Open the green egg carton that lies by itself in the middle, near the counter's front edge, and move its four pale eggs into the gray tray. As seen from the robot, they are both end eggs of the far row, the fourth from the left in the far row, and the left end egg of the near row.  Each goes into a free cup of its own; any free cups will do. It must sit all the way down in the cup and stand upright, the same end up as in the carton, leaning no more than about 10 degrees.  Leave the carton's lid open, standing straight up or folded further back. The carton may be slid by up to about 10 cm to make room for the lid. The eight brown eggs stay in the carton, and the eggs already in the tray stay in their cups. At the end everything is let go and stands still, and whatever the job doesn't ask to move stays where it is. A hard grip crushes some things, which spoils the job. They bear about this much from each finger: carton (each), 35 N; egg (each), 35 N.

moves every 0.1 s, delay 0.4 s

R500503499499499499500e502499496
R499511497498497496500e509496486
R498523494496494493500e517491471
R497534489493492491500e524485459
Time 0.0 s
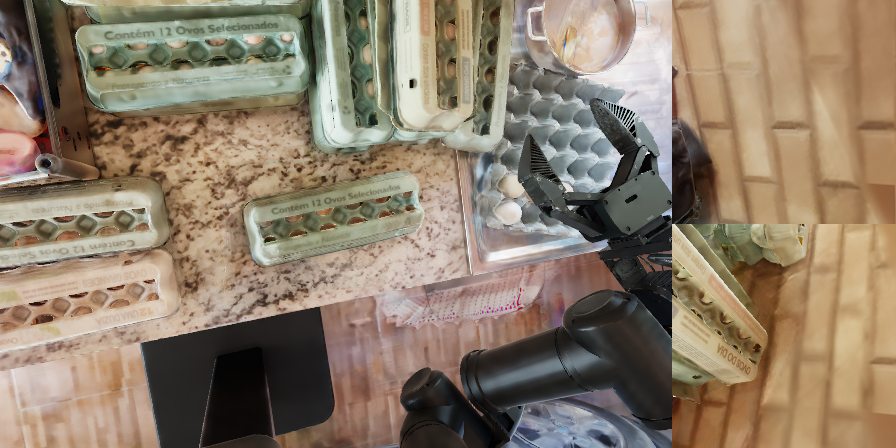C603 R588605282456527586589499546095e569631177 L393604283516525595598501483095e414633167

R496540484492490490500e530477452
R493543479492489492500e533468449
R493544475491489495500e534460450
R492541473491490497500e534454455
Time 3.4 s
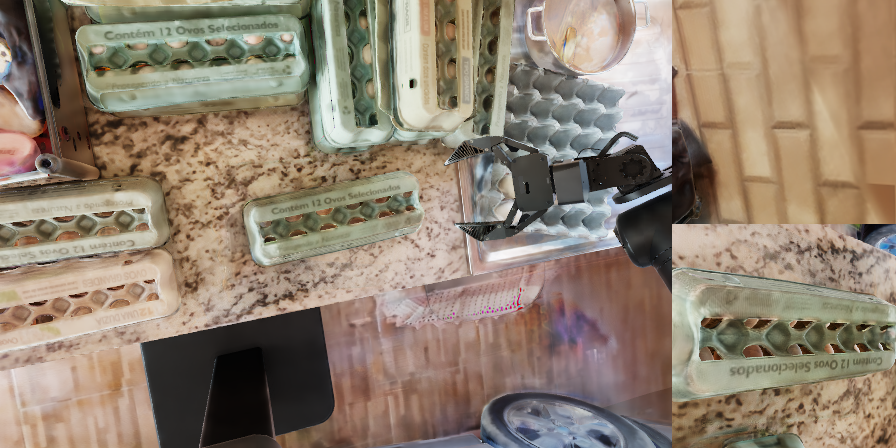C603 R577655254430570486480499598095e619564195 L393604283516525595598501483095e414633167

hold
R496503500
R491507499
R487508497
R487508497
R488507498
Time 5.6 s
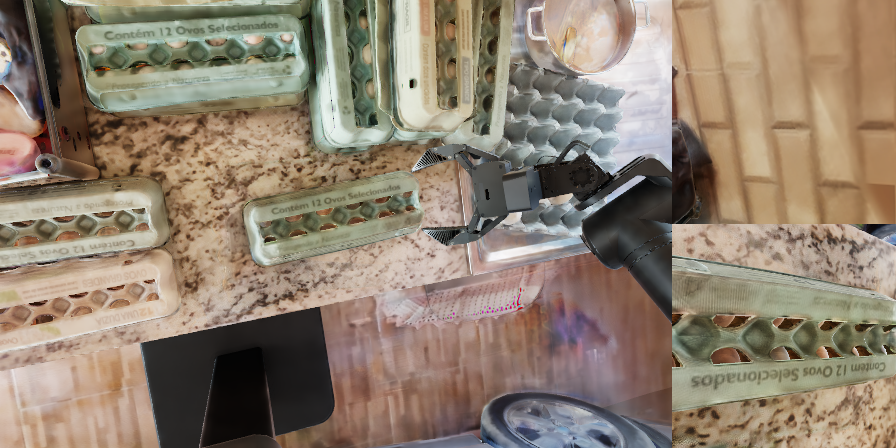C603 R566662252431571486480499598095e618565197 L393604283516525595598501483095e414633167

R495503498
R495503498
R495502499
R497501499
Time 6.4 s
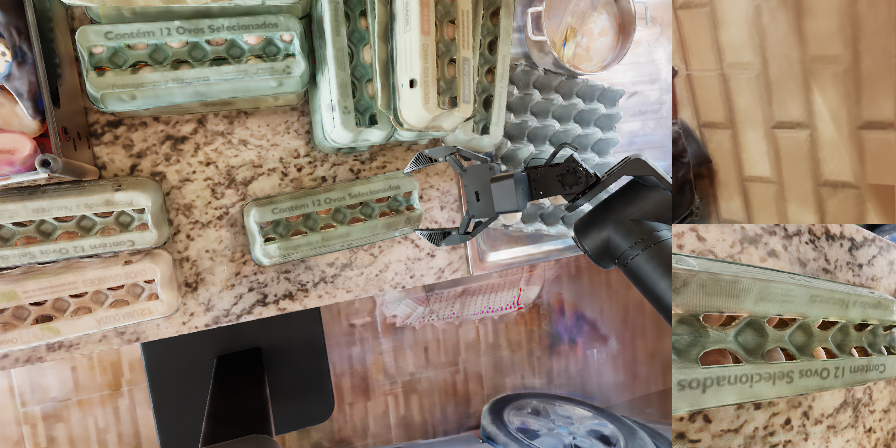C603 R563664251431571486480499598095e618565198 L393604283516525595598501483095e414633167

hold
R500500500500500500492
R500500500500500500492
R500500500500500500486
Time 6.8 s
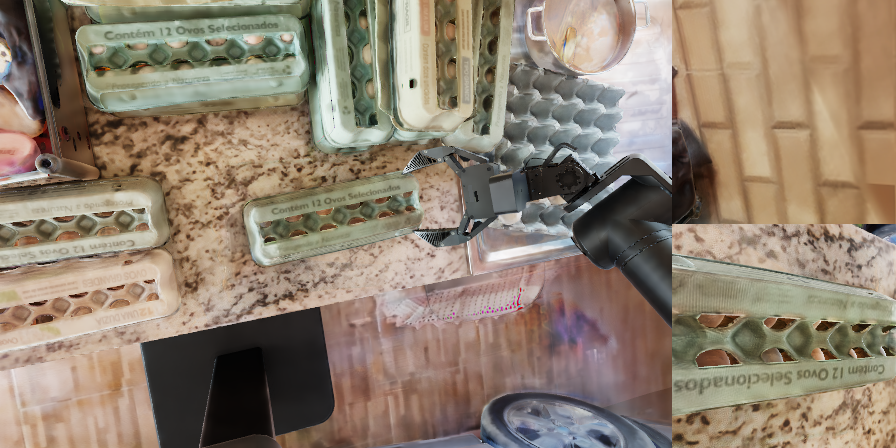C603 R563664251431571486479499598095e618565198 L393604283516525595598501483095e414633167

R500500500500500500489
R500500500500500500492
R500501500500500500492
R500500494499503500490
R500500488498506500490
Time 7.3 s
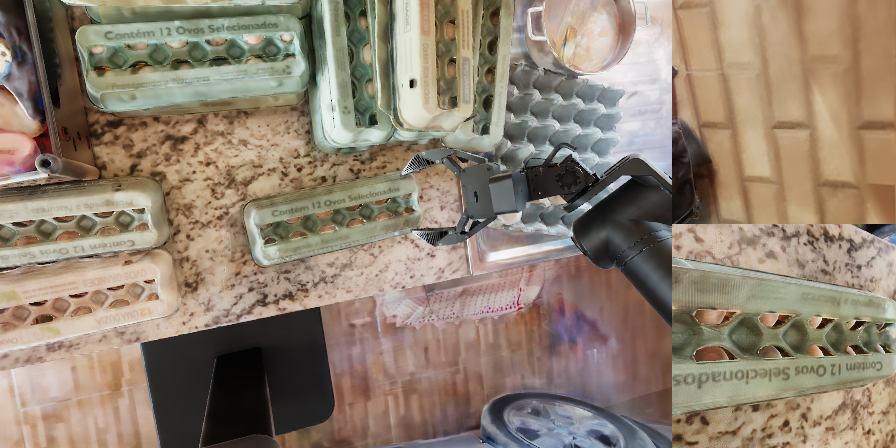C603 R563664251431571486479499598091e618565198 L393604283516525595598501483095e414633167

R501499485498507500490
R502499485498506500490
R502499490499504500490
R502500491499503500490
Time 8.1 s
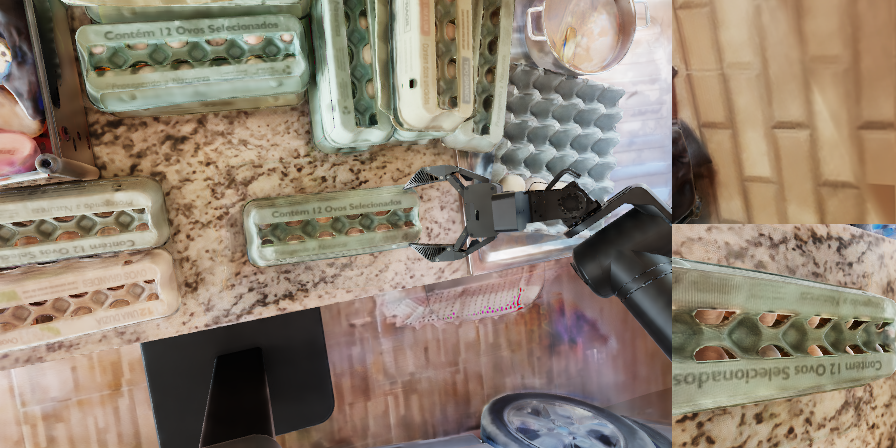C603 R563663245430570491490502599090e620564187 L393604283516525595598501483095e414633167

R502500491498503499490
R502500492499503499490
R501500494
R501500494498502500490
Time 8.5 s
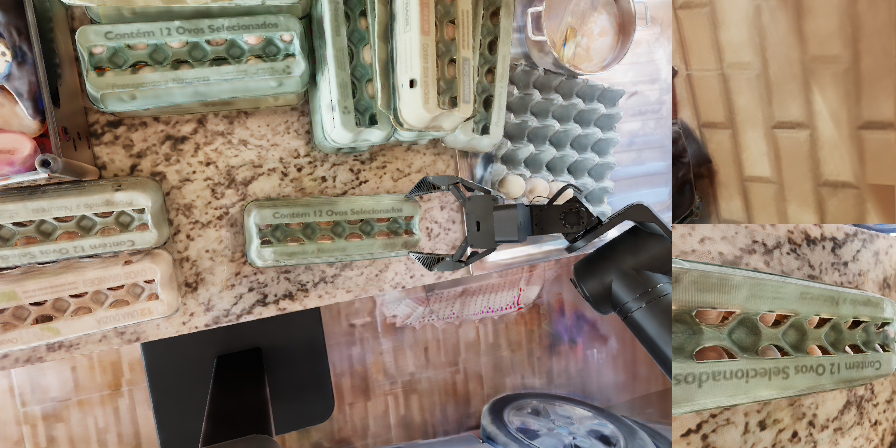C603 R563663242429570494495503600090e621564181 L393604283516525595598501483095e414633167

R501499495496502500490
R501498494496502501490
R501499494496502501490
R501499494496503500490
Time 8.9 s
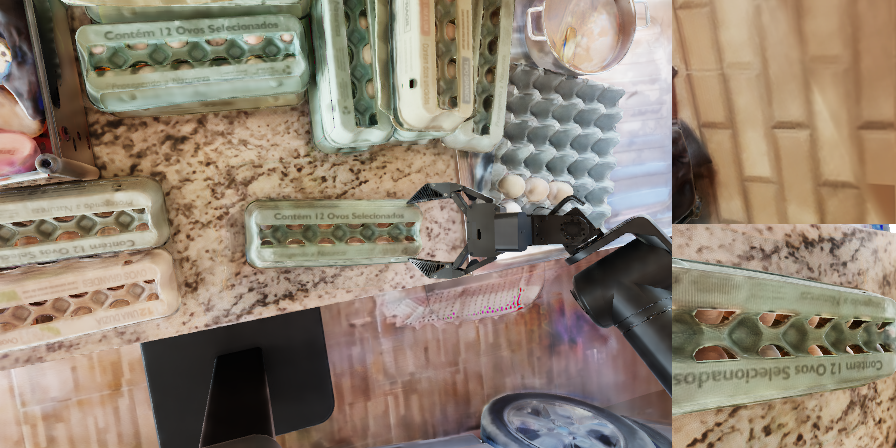C603 R564663240429571496499504600090e621564177 L393604283516525595598501483095e414633167

R501499494496503500490
R501499494497503500490
R501499494497502500490
R501496497491501501490
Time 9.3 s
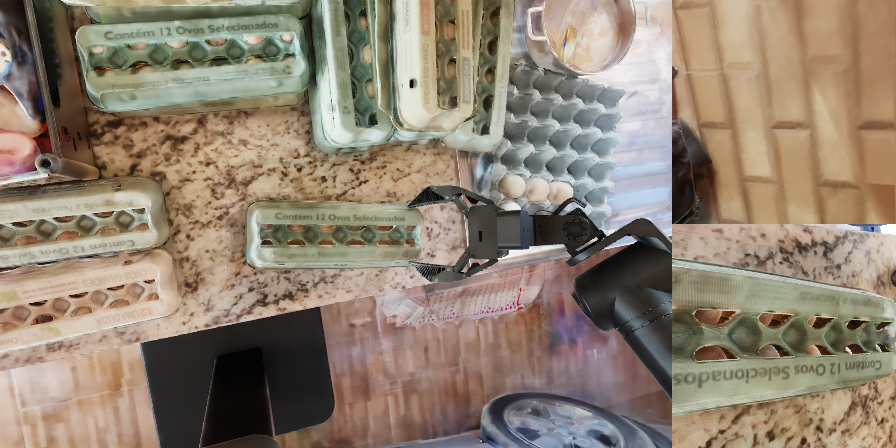C603 R564662238429570495502509600090e621564176 L393604283516525595598501483095e414633167

R501494500485500501490
R501496503491499500490
hold
hold
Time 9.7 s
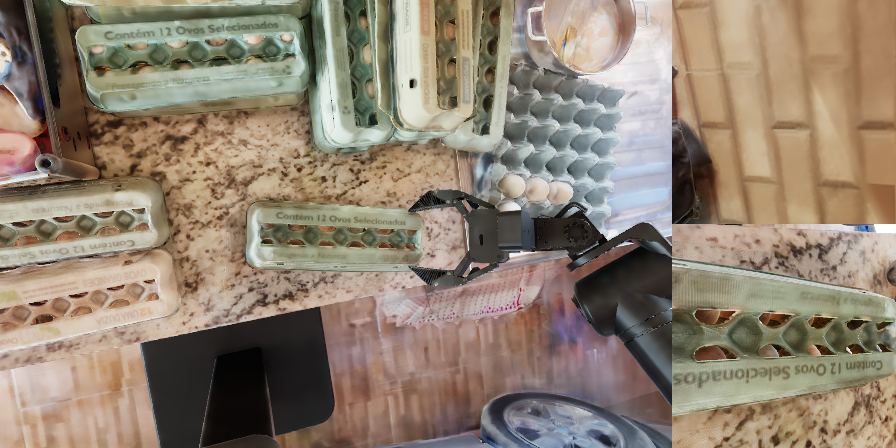C603 R564661236429570493506515599090e620563175 L393604283516525595598501483095e414633167

hold
R501500500500500500514
R501500500500500500506
R501500500500500500505
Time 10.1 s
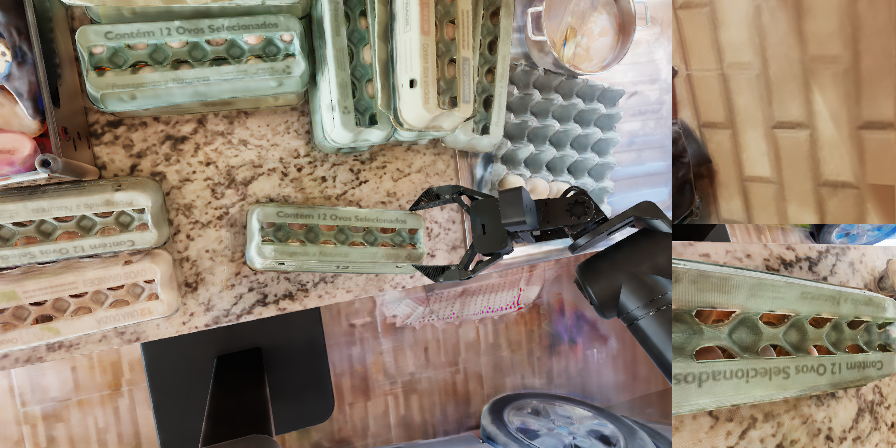C603 R564660236429568486505526597090e621563179 L393604283516525595598501483095e414633167

hold
hold
hold
hold
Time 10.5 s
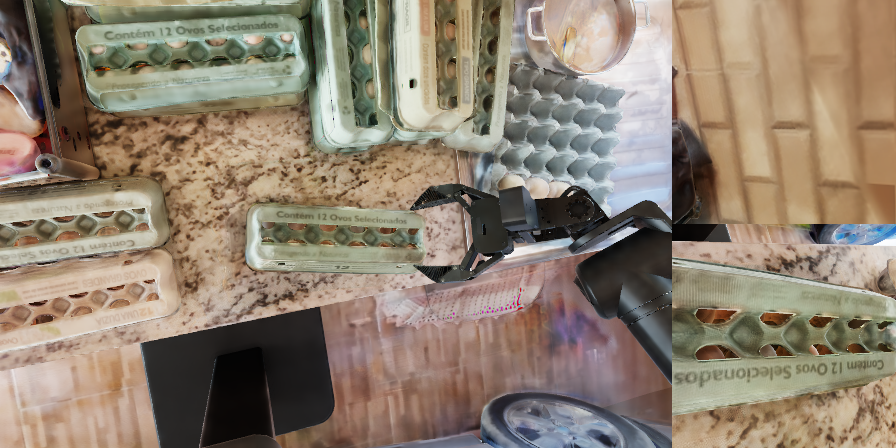C603 R564660237429568485505526597093e621563179 L393604283516525595598501483095e414633167

R506498500
R511497500
R515496501
R515495501
R511497501
R508499497
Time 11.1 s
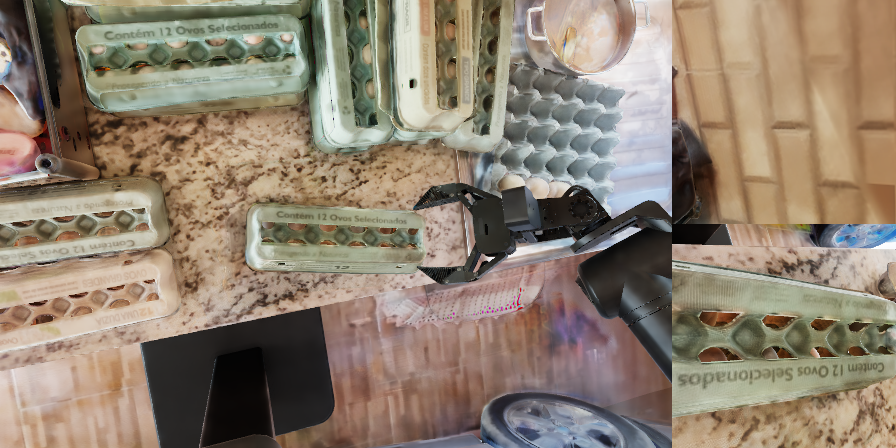C603 R565660236428568485504526596095e621563179 L393604283516525595598501483095e414633167

R508499492
R511500489
R511500488
R508500491
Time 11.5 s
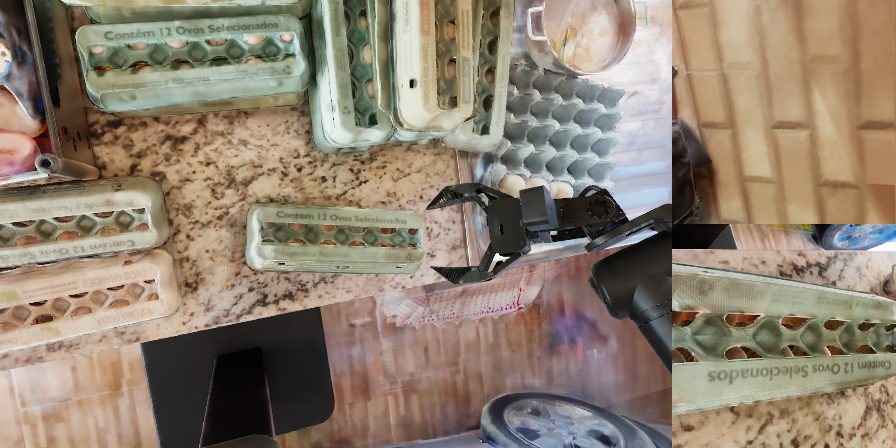C603 R570658236429568485504526597095e621563177 L393604283516525595598501483095e414633167

R504502491
R502503488
R501504485
R500504484
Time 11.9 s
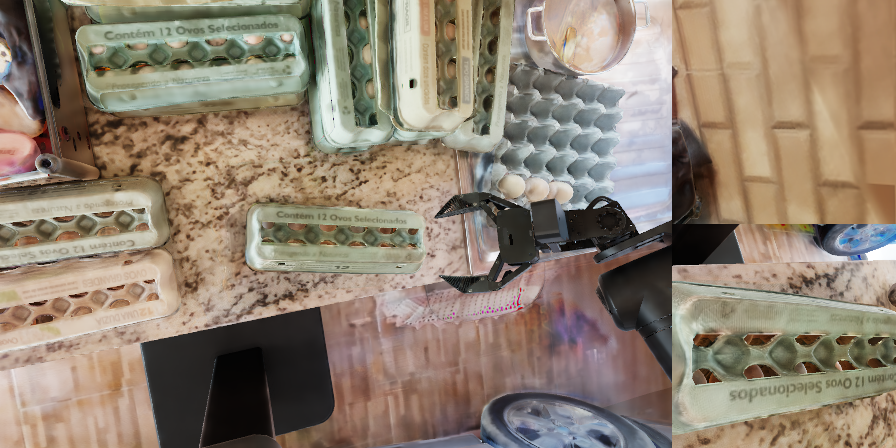C603 R574658232428568485504526597095e620563174 L393604283516525595598501483095e414633167

R500504484
R500503484
R499502488
R499503488
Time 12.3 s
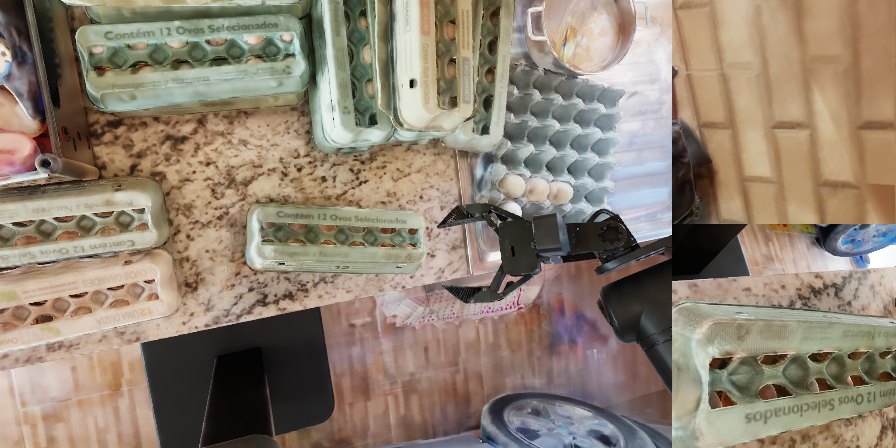C603 R575659228429569485505525597095e620562170 L393604283516525595598501483095e414633167

R499503486
R500504484
R500504485
R500504485
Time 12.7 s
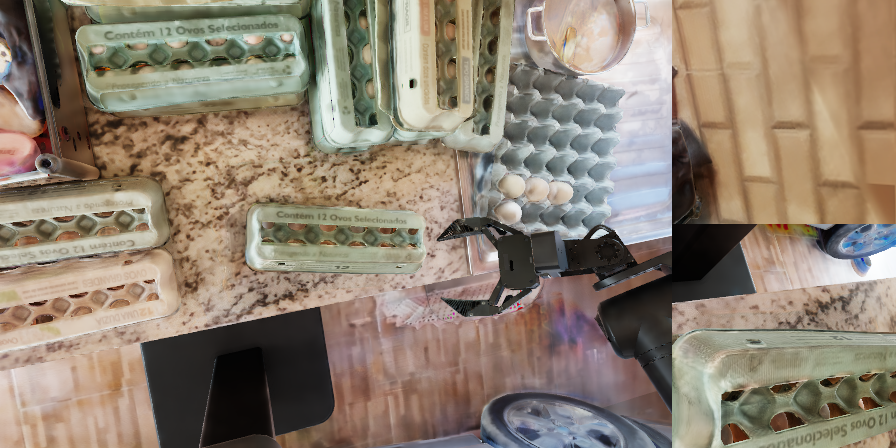C603 R576660222429569485505525597095e620562166 L393604283516525595598501483095e414633167

R500503485
R500502488
R495506493
R490509496
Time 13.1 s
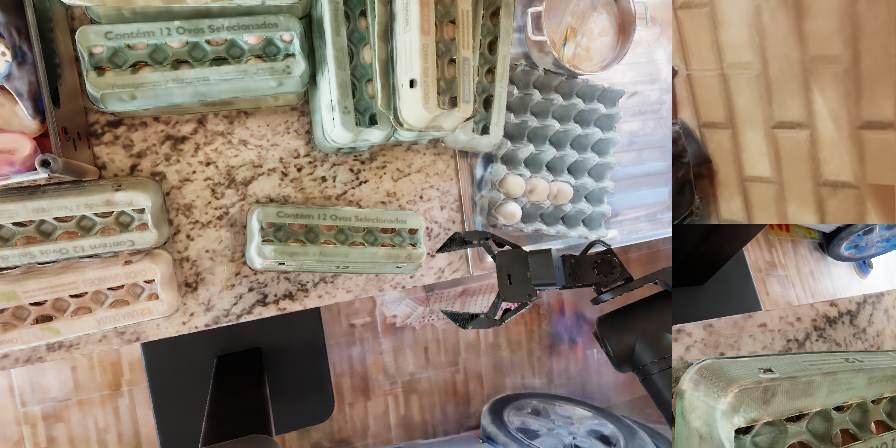C603 R576662217429569485505525597095e619561163 L393604283516525595598501483095e414633167

R491506497
R491502499
R489501501
R491494502
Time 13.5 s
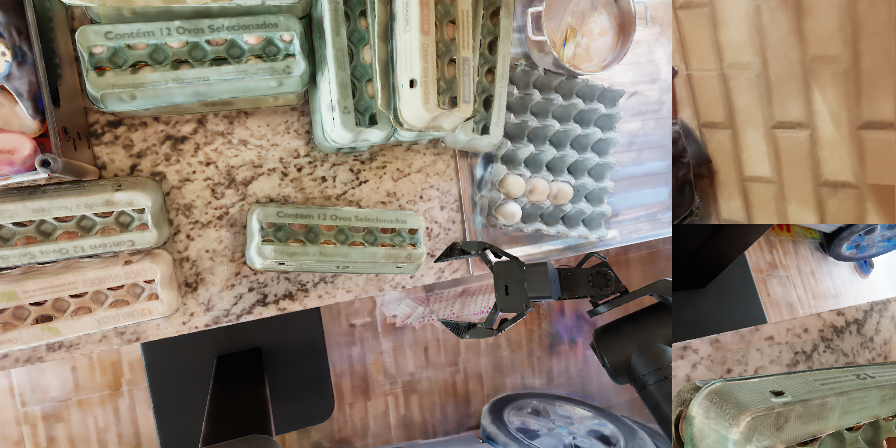C603 R575664213429569486505525597095e619561161 L393604283516525595598501483095e414633167

R494488503
R497488504
R498487505
R498486506
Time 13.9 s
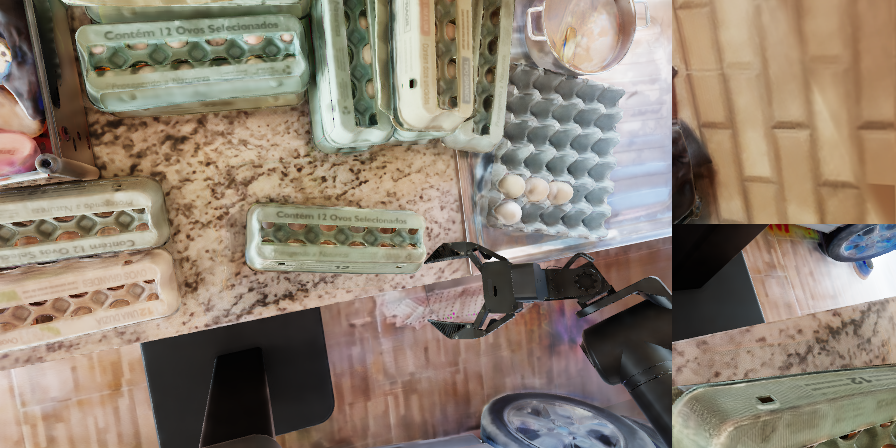C603 R572665213429568485505526597095e619561162 L393604283516525595598501483095e414633167

R499486507
R499488505
R499489507
R499489509
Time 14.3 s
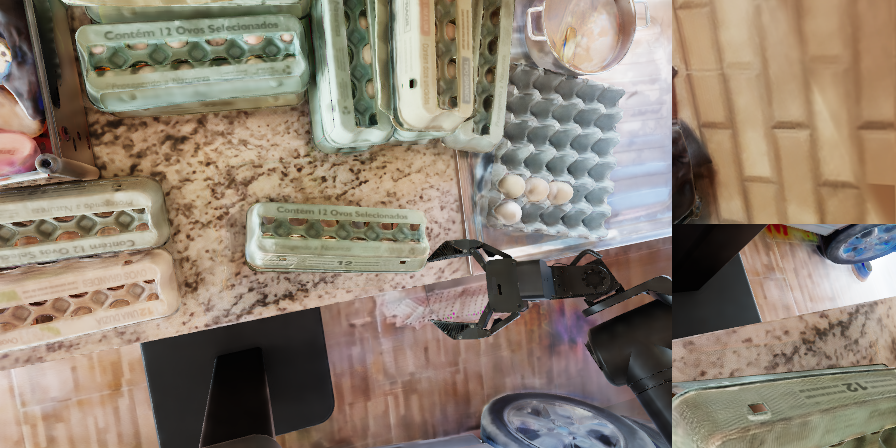C603 R571660214429569485505526596095e618560160 L393604283516525595598501483095e414633167

R499488510
R499489508
R499490510
R499491512
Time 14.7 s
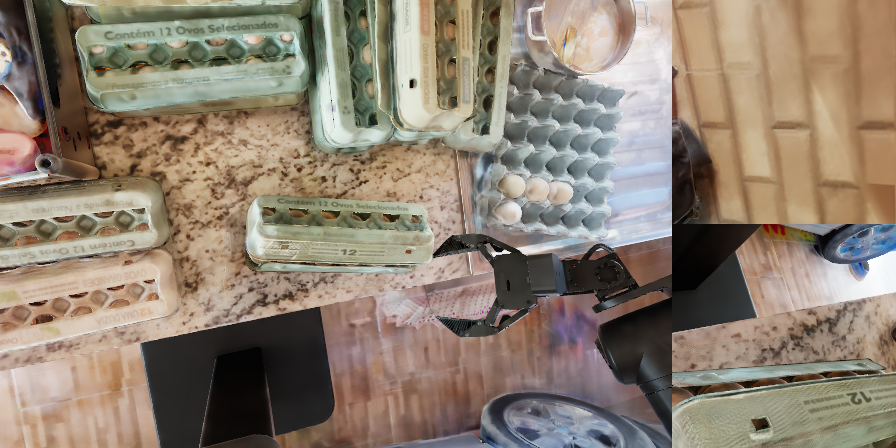C603 R571655217429569485505526596095e618559159 L393604283516525595598501483095e414633167

R499491513
R499492511
R500493512
R500494514
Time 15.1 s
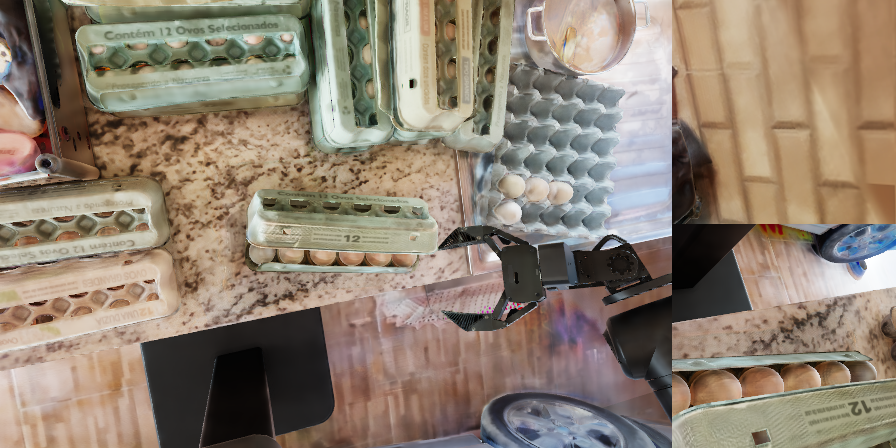C603 R571651221429569485505526596095e618559160 L393604283516525595598501483095e414633167

R501494515
R500494513
R500496514
R501497515
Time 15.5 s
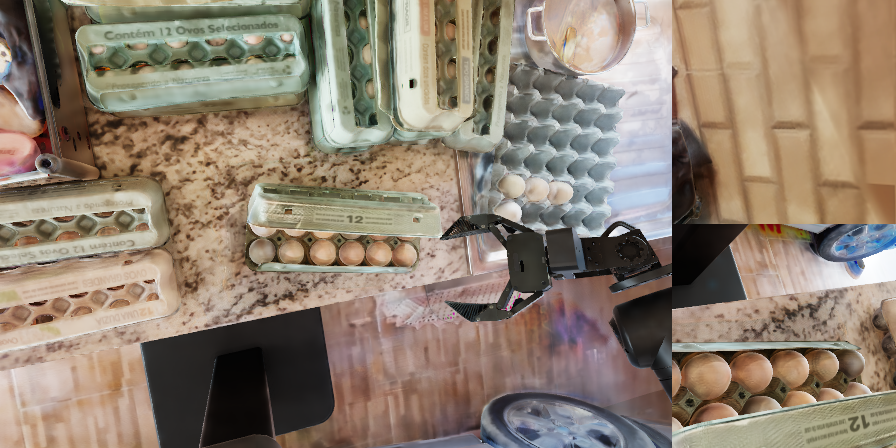C603 R571649225429568485505526596095e619559162 L393604283516525595598501483095e414633167

R501497515
R501498514
R500499513
R500500512
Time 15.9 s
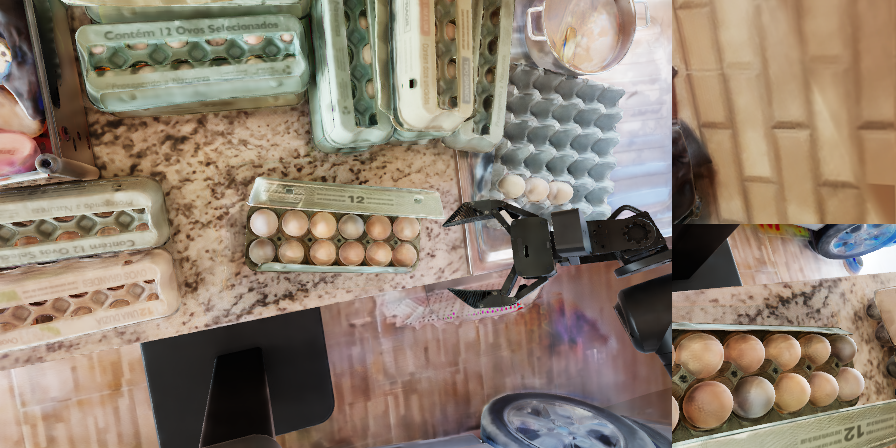C603 R571647230429568485505526596095e620560166 L393604283516525595598501483095e414633167

R500500511
R500501510
R500501509
R500500508
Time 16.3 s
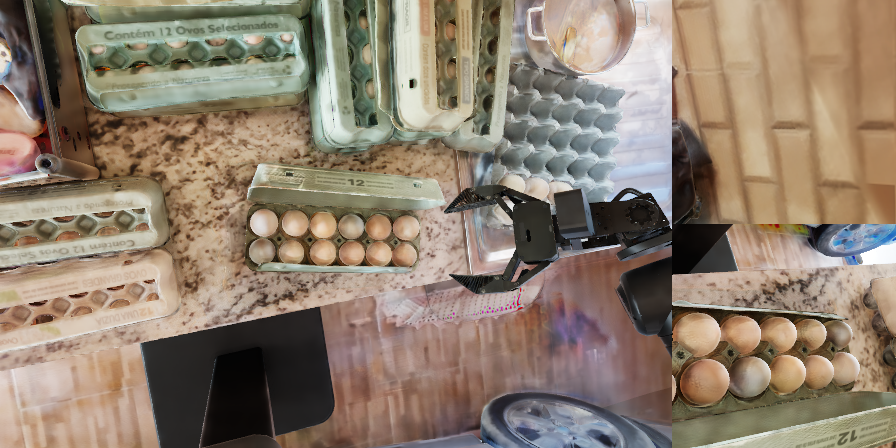C603 R572647236429568485505526597095e620560170 L393604283516525595598501483095e414633167

R500497501
R500493494
R500489493
R501487495
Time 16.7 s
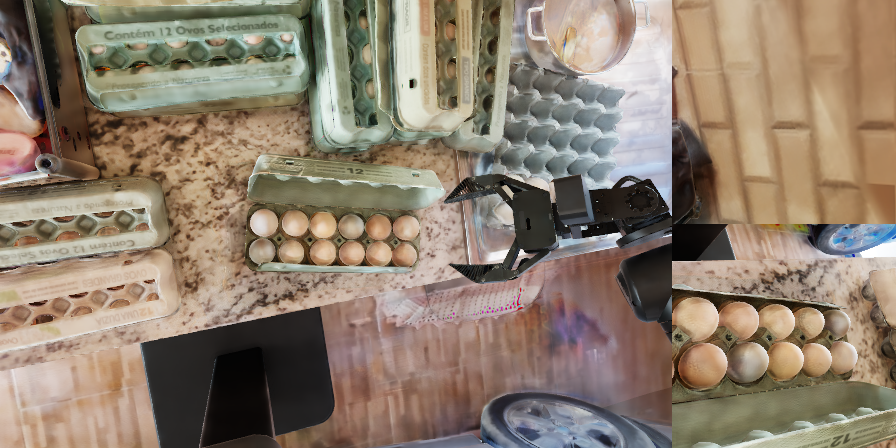C603 R572647239429568485505526597095e621561173 L393604283516525595598501483095e414633167

R501488496
R500494498
hold
hold
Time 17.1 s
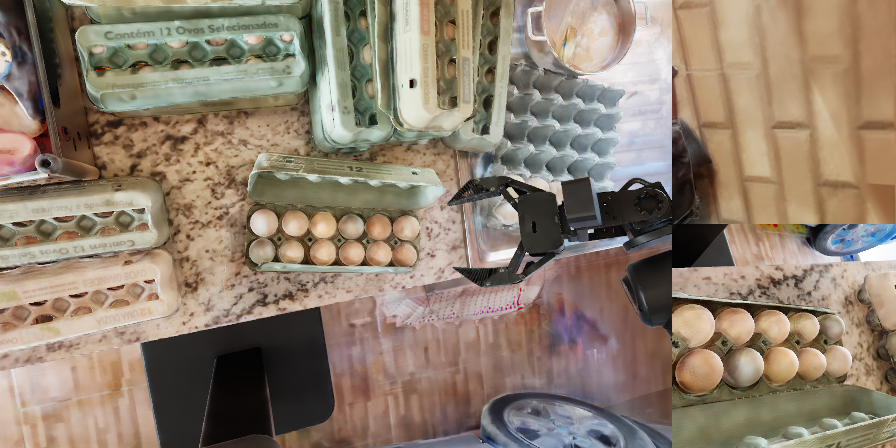C603 R572644238428568485505526596095e620560171 L393604283516525595598501483095e414633167

hold
R499501498500498499500e500500500
R499506495501495496500e500500502
R498512492502491492500e501499504
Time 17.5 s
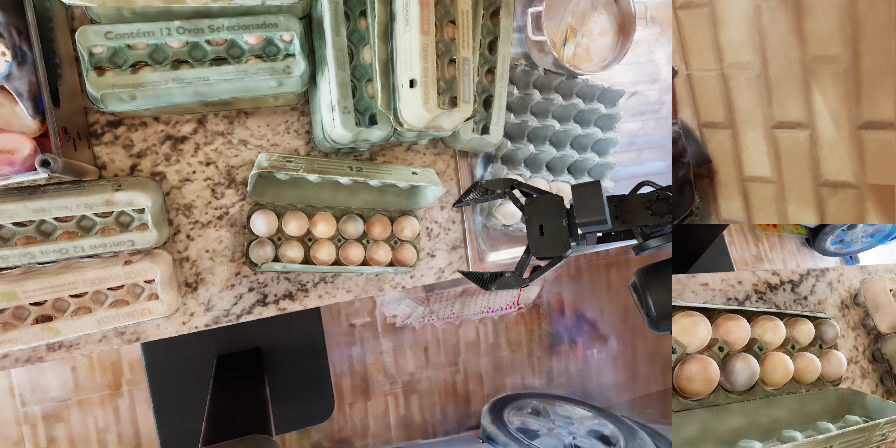C603 R572641237428568485505526597095e620560169 L393604283516525595598501483095e414633167

R497517489503487489500e501499506
R497520488504483487500e501499508
R499521489505481485500e501499509
R500520493507479484500e501499510
R500517498509478484500e501499510
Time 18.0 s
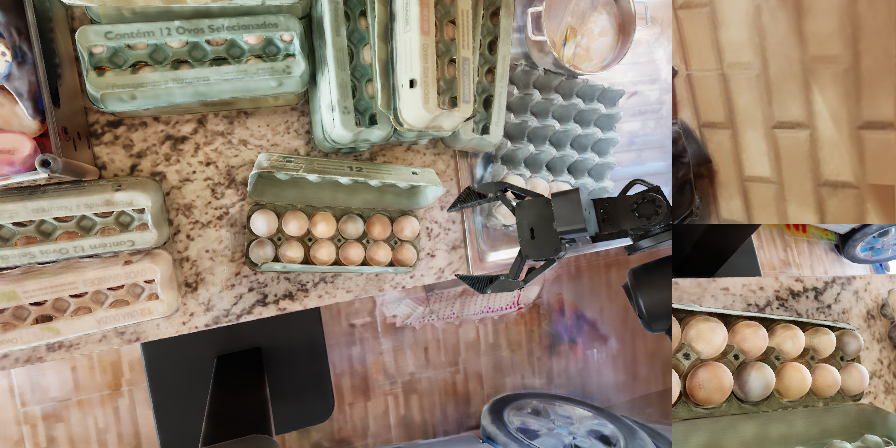C603 R573645234437575481498523597095e620560170 L393604283516525595598501483095e414633167

R499514503511477485500e501499510
R498510507512477486500e501499510
R495506511513479487500e501499509
R493503514513481489500e501499509
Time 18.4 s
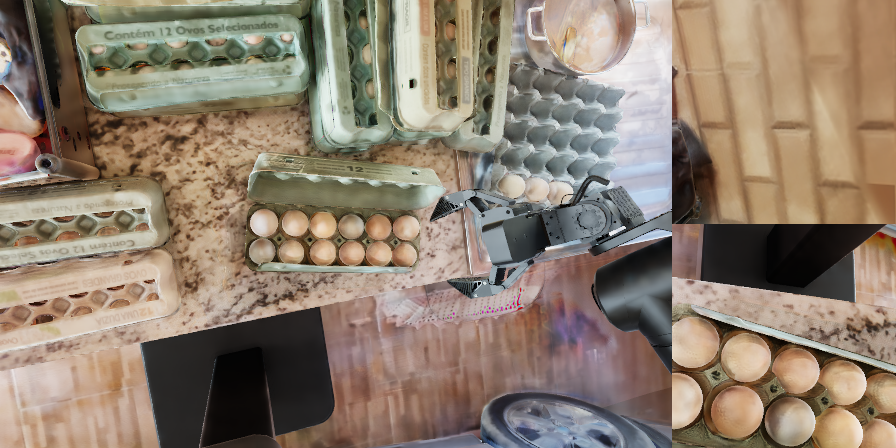C603 R574654231463589475475516595095e621559173 L393604283516525595598501483095e414633167

R490500514512482492500e500500508
R490498514510485494500e500500507
R491497511508489495500e500500506
R493498506505494497500e500500504
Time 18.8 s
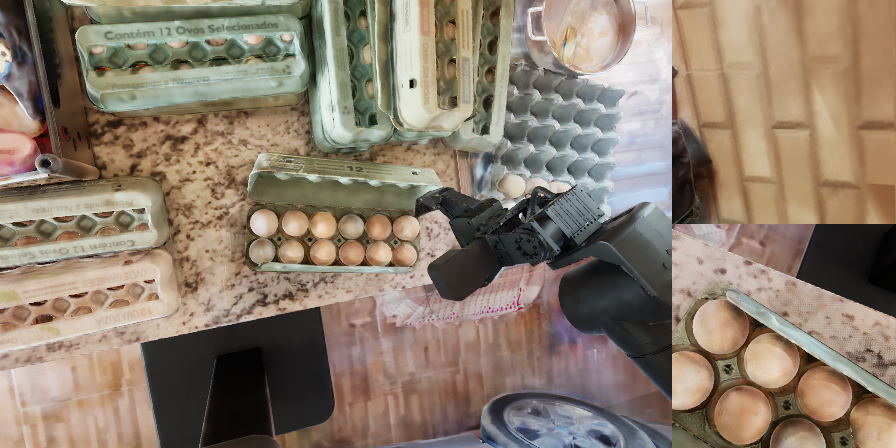C603 R574658235490599486448506585095e621559177 L393604283516525595598501483095e414633167

R495499501e500500501
hold
hold
hold
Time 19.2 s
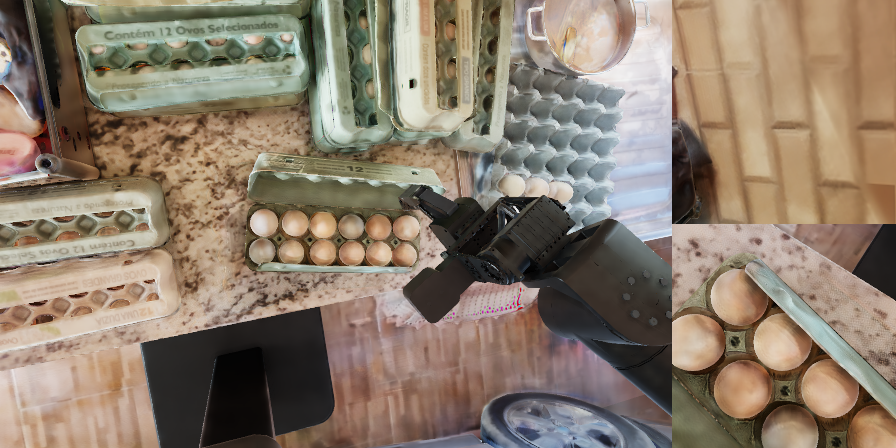C603 R571658241500600499434500575095e621559179 L393604283516525595598501483095e414633167

hold
R500503500500500500492
R500506500500500500492
R500507500500500500484
R501507500499500500484
R501506499499500500484
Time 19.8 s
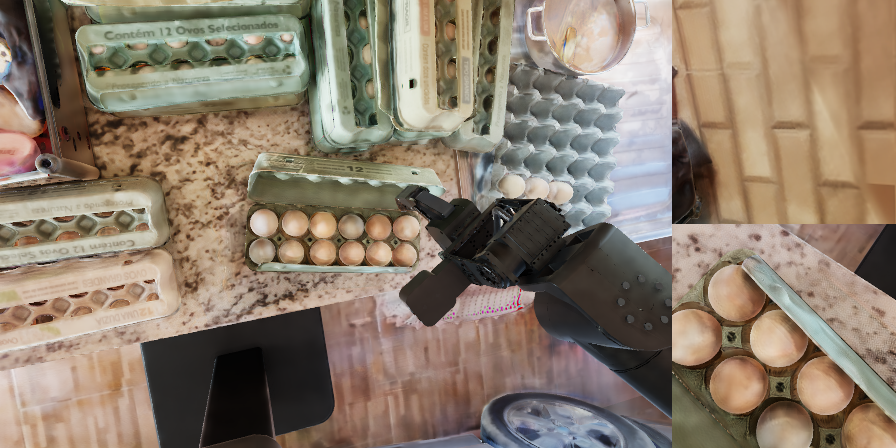C603 R571658241500600500433500574094e621559179 L393604283516525595598501483095e414633167

R501506499500500500484
R501506499500500500484
R501505499500501500484
R501505500500501500485
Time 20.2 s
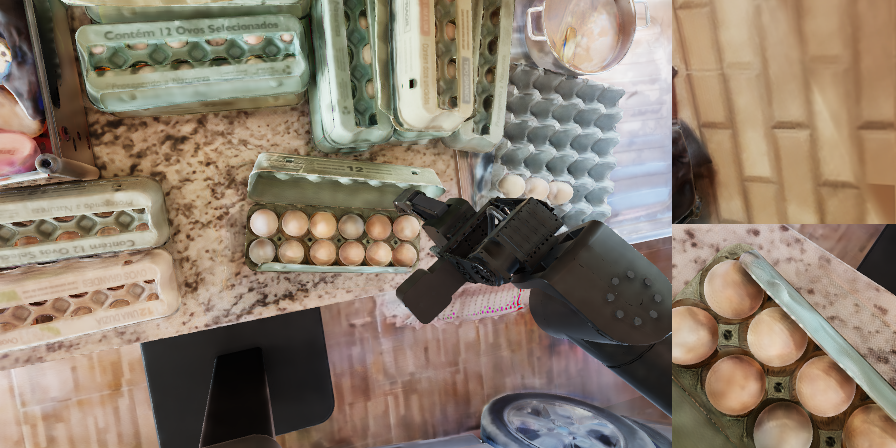C603 R570660241500600500432500574078e621559181 L393604283516525595598501483095e414633167

R501505500499500500490
R501506500499500500495
R501506499
R501505499
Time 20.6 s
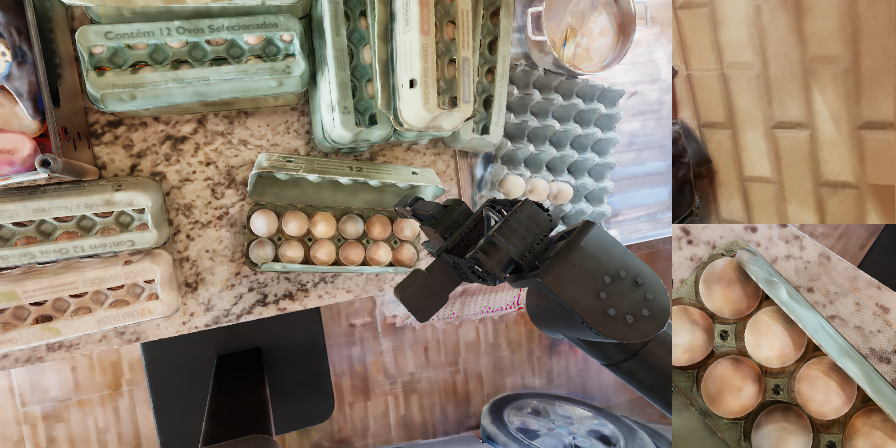C603 R570662241500600501433499574058e621559181 L393604283516525595598501483095e414633167

R501505500
R501505500
R501504499
R502502499
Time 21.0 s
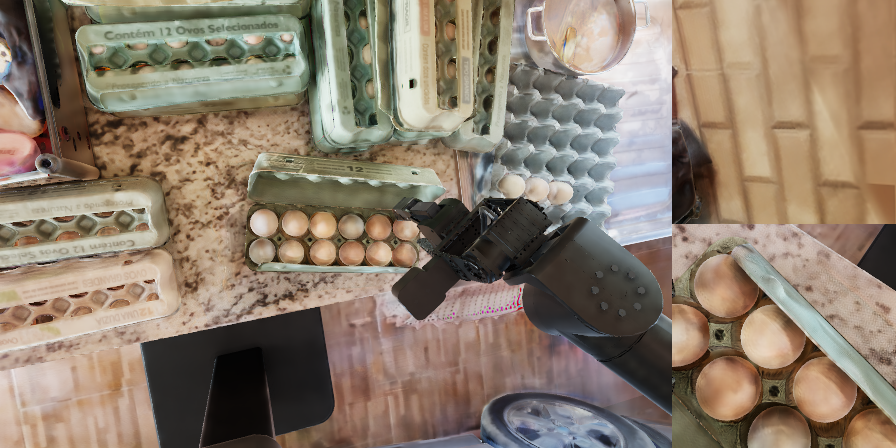C603 R570664241500600500432500574051e621560183 L393604283516525595598501483095e414633167

hold
hold
R501501500500500500494
R501501500500500500494
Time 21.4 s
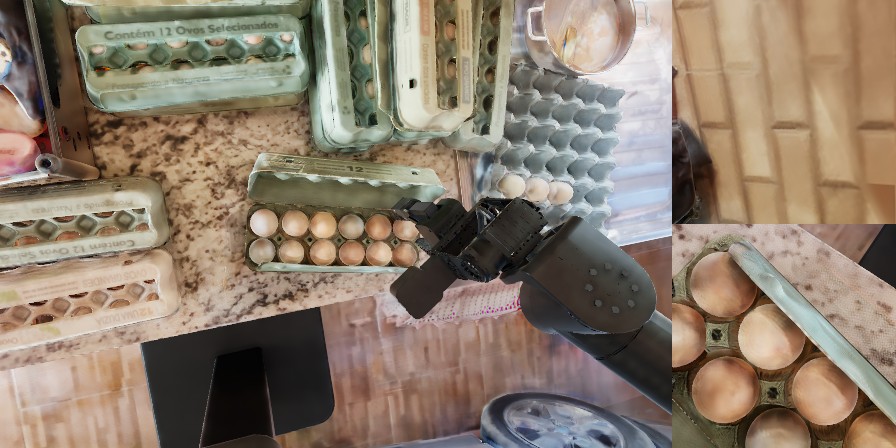C603 R570665241500600500433500574051e621560183 L393604283516525595598501483095e414633167

R501500500500500500488
R501500500500500500488
R501500500500500500488
R500500500500500500488
R500500500500500500494
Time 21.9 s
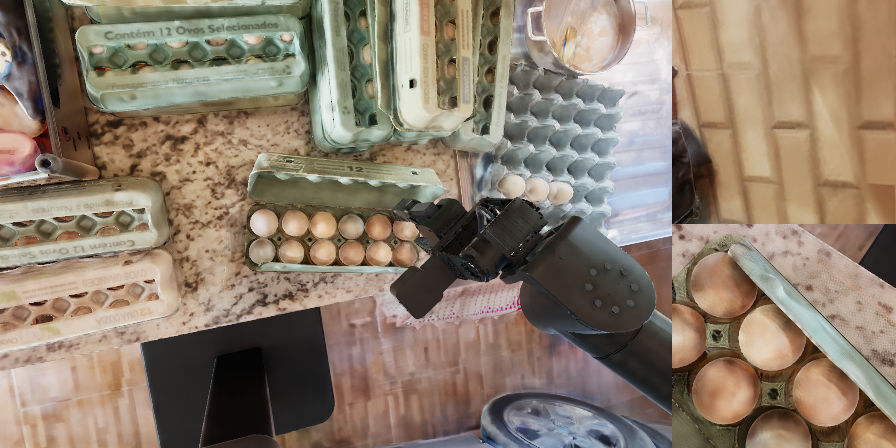C603 R570665241500600500432500574046e621560183 L393604283516525595598501483095e414633167

R500500500500500500494
R500494500500500500494
R500488500500500500504
R499484501
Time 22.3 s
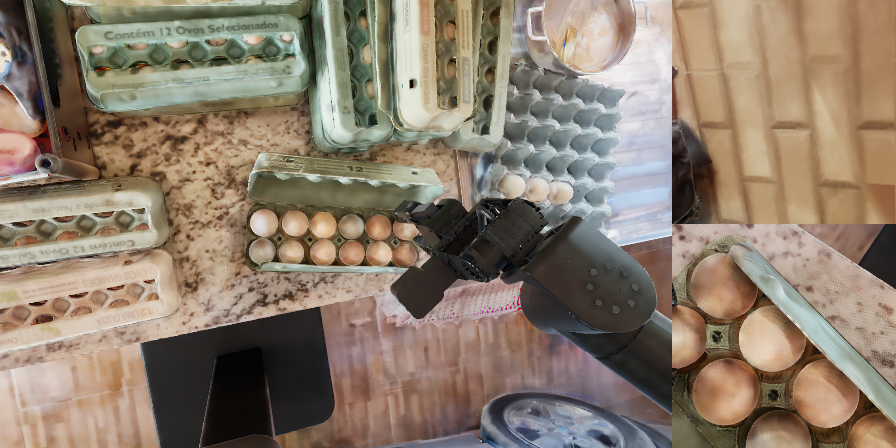C603 R571665241500600500432500574040e621560183 L393604283516525595598501483095e414633167

R498484501
R498484501
R498484501
R498487502
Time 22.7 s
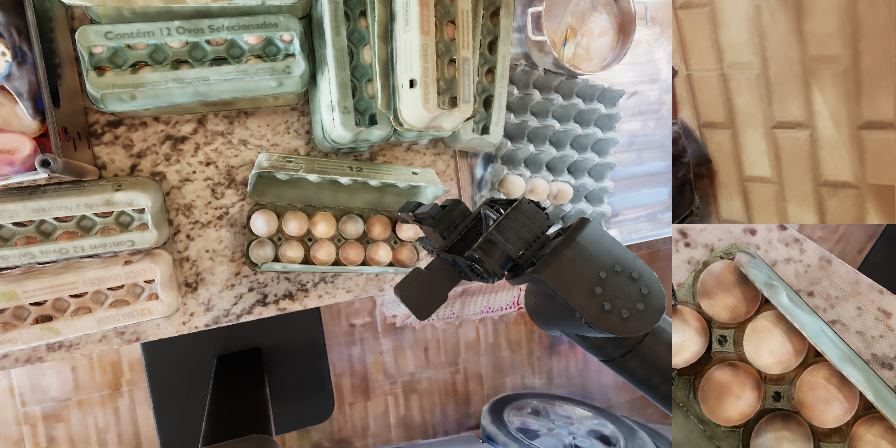C603 R571663240500600499433501574040e621559182 L393604283516525595598501483095e414633167

R498487502
R498485501
R498484501
R498484501
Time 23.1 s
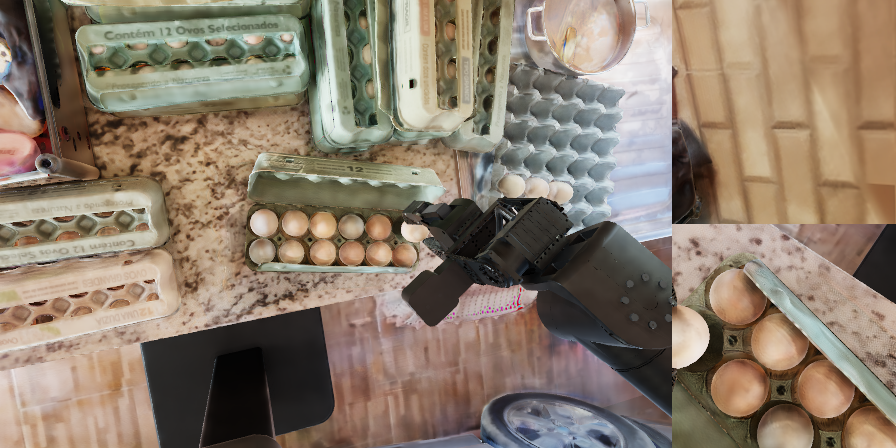C603 R571657241500600499433500574040e621559179 L393604283516525595598501483095e414633167

R498484501
R498484501
R498487501
R498493501
